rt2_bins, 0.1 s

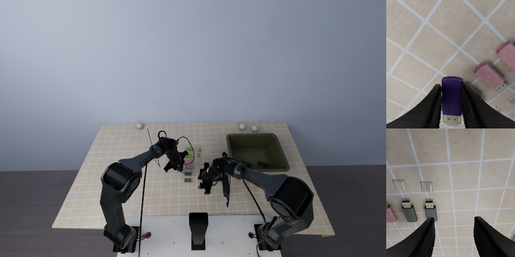R 213 -25 79, 1 38 -93, -100 3 0, 41. L 306 87 55, -5 -15 -99, 66 -75 8, 18. Camera -70 9 866, 62 0 -78, -1 -100 -1

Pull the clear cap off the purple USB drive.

0 128 128 128 128 128 128 148 122 125 128 128 132 142 255
